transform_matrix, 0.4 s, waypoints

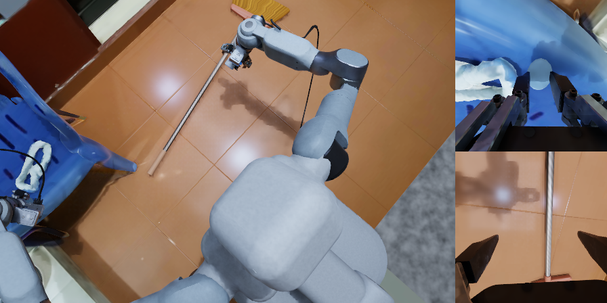R 484 -466 216, 24 1 -97, 95 18 24, 100. L 612 461 443, 34 13 -93, -43 90 -3, 23. Camera 97 23 1435, 11 -13 -99, -76 -65 0
right matrix: -0.174 0.954 0.244 0.484 0.984 0.177 0.008 -0.466 -0.035 0.242 -0.970 0.216; gripper: 0.100
left matrix: -0.838 -0.428 0.339 0.612 -0.409 0.903 0.128 0.461 -0.361 -0.032 -0.932 0.443; gripper: 0.023

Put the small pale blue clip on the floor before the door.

right matrix: -0.173 0.954 0.245 0.484 0.984 0.177 0.008 -0.466 -0.036 0.242 -0.970 0.216; gripper: 0.101
left matrix: -0.841 -0.434 0.322 0.606 -0.416 0.900 0.127 0.461 -0.345 -0.027 -0.938 0.468; gripper: 0.000
